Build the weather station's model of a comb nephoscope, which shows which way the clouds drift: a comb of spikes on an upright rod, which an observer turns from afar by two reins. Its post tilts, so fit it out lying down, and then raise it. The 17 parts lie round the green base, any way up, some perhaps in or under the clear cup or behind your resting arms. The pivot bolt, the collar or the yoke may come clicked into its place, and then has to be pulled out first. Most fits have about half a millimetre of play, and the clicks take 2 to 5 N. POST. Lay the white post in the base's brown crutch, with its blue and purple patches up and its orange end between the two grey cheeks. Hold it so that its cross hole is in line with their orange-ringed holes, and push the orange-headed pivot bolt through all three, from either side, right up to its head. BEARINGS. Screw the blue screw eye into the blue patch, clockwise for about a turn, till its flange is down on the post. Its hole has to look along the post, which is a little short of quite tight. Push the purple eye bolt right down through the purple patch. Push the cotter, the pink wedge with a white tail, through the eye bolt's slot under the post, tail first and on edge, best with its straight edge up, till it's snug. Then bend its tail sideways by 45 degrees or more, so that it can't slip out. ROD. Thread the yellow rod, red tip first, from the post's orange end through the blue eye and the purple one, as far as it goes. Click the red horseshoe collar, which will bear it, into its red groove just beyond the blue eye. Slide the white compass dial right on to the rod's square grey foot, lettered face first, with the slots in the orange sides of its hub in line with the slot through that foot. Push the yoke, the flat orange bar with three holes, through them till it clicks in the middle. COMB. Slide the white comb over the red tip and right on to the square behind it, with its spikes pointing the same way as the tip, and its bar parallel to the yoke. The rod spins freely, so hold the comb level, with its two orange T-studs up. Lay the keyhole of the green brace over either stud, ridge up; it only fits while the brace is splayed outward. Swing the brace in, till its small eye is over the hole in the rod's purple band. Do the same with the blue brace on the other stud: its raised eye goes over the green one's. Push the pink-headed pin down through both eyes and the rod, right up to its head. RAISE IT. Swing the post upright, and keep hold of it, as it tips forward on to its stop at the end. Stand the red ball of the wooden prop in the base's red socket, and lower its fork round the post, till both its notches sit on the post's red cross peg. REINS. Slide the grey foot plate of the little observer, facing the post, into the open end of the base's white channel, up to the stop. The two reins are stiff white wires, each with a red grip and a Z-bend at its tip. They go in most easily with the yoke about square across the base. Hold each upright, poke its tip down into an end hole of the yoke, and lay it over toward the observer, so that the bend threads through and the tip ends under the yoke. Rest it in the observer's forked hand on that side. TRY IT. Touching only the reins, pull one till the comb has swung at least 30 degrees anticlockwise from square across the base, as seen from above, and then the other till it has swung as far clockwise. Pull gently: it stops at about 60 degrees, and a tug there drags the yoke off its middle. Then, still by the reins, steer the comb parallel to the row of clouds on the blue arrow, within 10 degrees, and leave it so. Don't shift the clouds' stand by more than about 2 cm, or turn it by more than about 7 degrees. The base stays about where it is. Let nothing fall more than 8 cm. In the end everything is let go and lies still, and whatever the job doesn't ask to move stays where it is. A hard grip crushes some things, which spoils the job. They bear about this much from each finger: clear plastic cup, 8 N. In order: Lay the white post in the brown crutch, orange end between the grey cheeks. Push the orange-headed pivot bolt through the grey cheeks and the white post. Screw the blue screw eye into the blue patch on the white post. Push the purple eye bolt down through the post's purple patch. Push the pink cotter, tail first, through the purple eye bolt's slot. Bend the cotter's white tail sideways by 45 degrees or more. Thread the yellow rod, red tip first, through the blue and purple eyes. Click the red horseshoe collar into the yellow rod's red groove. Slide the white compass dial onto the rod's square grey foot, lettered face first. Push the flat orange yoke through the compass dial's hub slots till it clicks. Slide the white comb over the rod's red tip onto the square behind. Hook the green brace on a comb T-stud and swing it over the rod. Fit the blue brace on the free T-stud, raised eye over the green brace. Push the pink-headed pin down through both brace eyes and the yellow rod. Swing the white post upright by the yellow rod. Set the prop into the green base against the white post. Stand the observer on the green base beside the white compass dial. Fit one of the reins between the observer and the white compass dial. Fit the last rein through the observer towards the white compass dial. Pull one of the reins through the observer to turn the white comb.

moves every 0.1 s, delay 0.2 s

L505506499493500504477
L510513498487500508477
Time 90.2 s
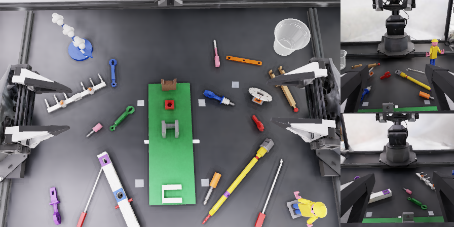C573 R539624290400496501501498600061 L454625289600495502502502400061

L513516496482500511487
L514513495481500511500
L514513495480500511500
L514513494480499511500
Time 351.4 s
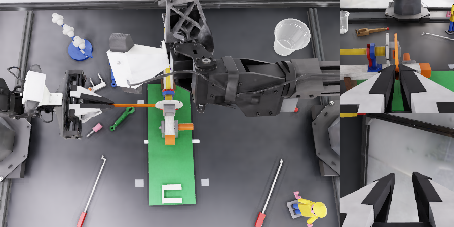C573 R504619329487557581483418555019 L465664303600503502502501400004

L496520499
L497516497
L500511497
L503509498
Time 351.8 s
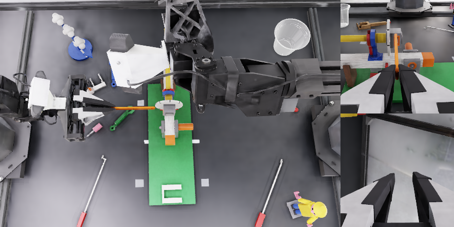C573 R504619329487557581483418555019 L464670303600504503503501400004

L506508498
L508507497
L508507497
L506506497
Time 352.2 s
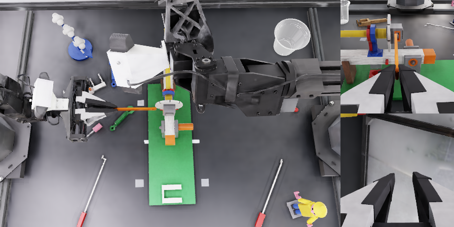C573 R504619329487557581483418555019 L466672303600504504504501400004

L503504498
L501504498
L501503498
L500504498
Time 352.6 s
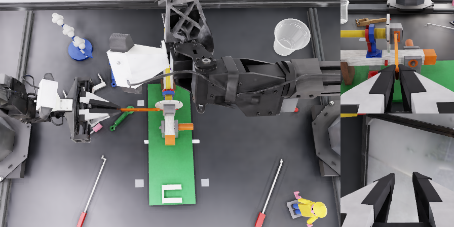C573 R504619329487557581483418555019 L467673303600505504504501400004

L500504498
L500503498
L501501498
hold
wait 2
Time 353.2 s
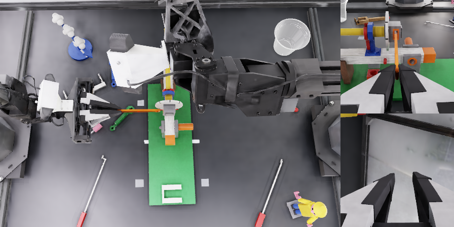C573 R504619329487557581483418555019 L467673303600505503503501400004

hold
L504500500500499500497
L507501500
L508501500499499500497
L508502500
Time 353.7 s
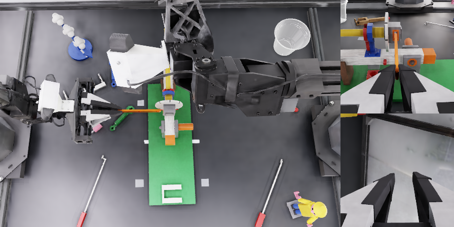C573 R504619329487557581483418555019 L468673302600505503503501400004

L509501501
L509501501
L506501500
L503500500
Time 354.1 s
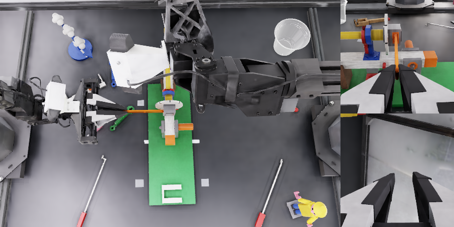C573 R504619329487557581483418555019 L471673302600505504504502400004

hold
hold
hold
hold
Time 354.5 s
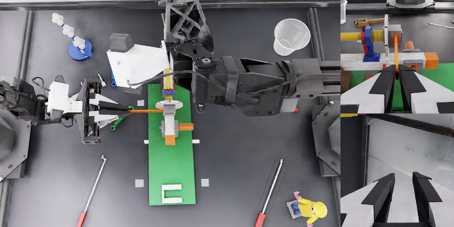C573 R504619329487557581483418555019 L472674302600505504504502400004

hold
hold
hold
hold
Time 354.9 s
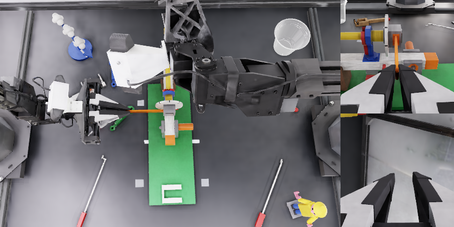C573 R504619329487557581483418555019 L472674302600505504504501400004

L505502500499500497497
L510504499499499494497
L513504500499499495497
L514502500
L515500501
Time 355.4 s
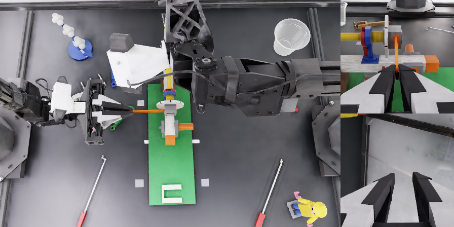C573 R504619329487557581483418555019 L475674302600502505505499400004

L515500501
L515500501
L513501501
L509500501
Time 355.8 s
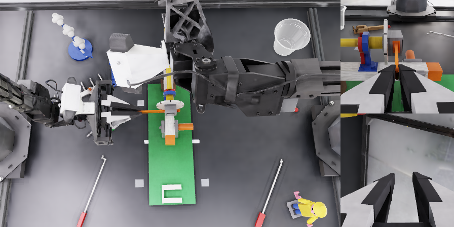C573 R504619329487557581483418555019 L480675302600500505505499400004

L508500500
L508499501
L509499501
L507500501
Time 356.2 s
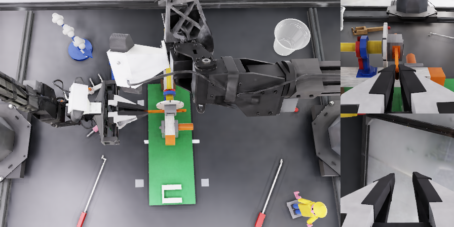C573 R504619329487557581483418555019 L483675302600500505505499400004

L506499500
L504498500
L503497500
L501497500
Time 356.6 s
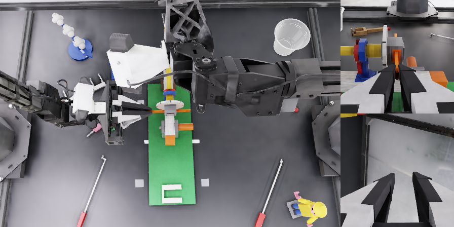C573 R504619329487557581483418555019 L485675303600500505505499400004

L500498500
L499499501
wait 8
L499500501500500500514
hold
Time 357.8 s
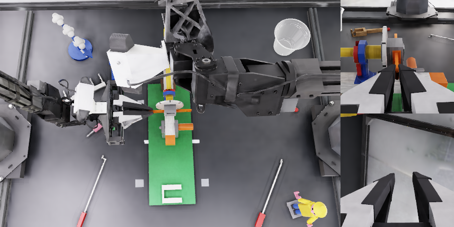C573 R504619329487557581483418555019 L486675302600500505505499400004

hold
L499501501500500500492
L499501501500500500491
hold
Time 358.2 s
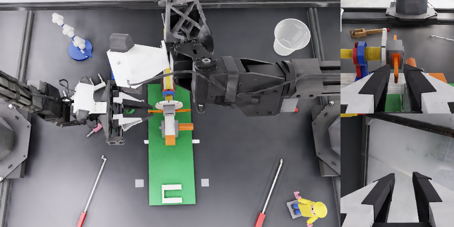C573 R504619329487557581483418555019 L486674302600500505505499400014

hold
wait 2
L500501500500500501508
L500500499500500501508
L500500499500500500505
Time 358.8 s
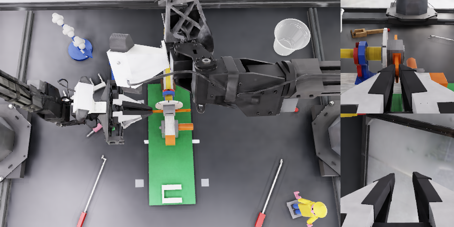C573 R504619329487557581483418555019 L486675303600500505505499400006

hold
hold
hold
L494500499
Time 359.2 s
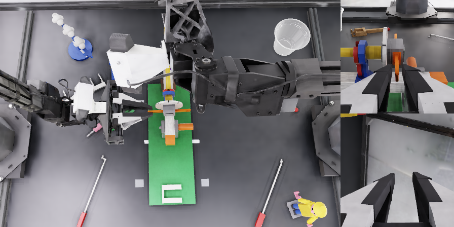C573 R504619329487557581483418555019 L486675303600500505505499400012

L489501498
L490501499
L490500500
L490500501
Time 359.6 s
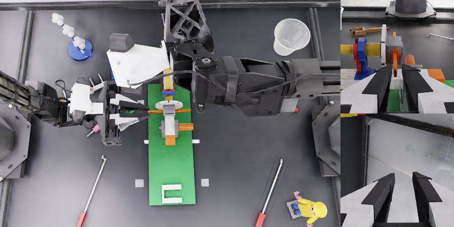C573 R504619329487557581483418555019 L484675302600500504504499400012

L490499501
L490498501
L491497502
L491497501
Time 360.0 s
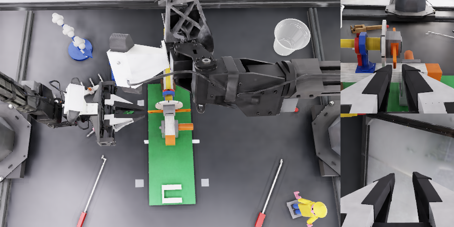C573 R504619329487557581483418555019 L480675302600500504504498400012

L492497501
L496497501
L498498501
L499498501
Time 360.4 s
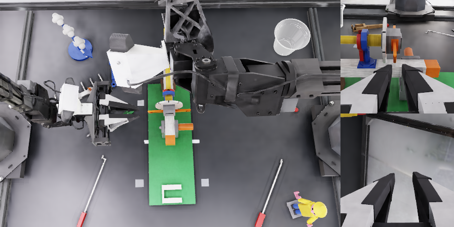C573 R504619329487557581483418555019 L478675302600500504504498400012

L499498501
L499498502
hold
hold
hold
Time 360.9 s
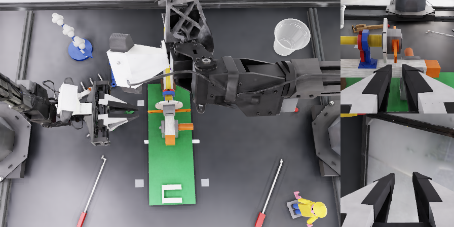C573 R504619329487557581483418555019 L477675302600500505505499400012

hold
L501497501499500507514
L502495501498500513514
L502495502497500518508
L502496501496500519500
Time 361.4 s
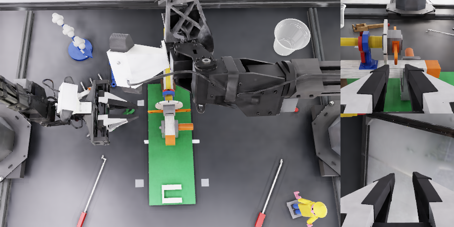C573 R504619329487557581483418555019 L477674302600504504504499400021

L502496502496499520500
L503494504497499520500
L501500507498497520500
L499506510499496520500
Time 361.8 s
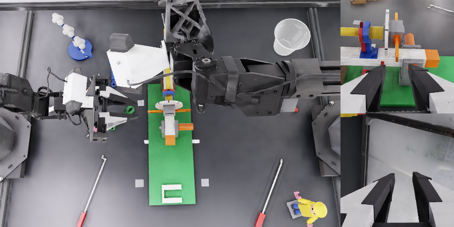C573 R504619329487557581483418555019 L476673303596528504505496400025

L496512512499494520500
L493516514500493520500
L490519514500492520500
L488519515500492520500
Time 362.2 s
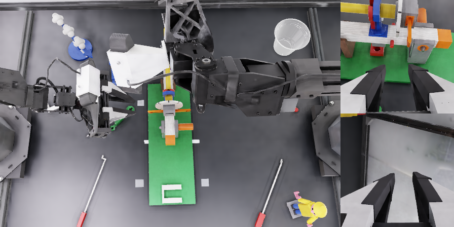C573 R504619329487557581483418555019 L473676306585552509512497401025

L486518514500491519500
L484517513500491519500
L482514512500491519500
L480513511500492520500
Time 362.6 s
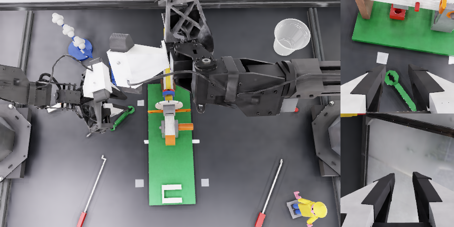C573 R504619329487557581483418555019 L467683311568571517522501403025

L479511509500492520500
L478510508499491519500
L476508508499491519500
L474506506500491520500
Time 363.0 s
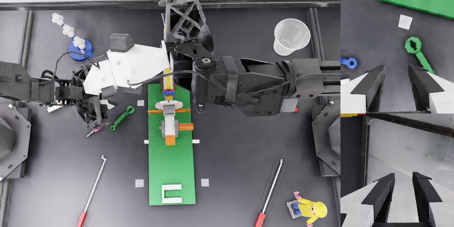C573 R504619329487557581483418555019 L457688315546586523531509405025

L473504506500491520500
L472502505500491520500
L475499503500491519500
L478498502500492516500
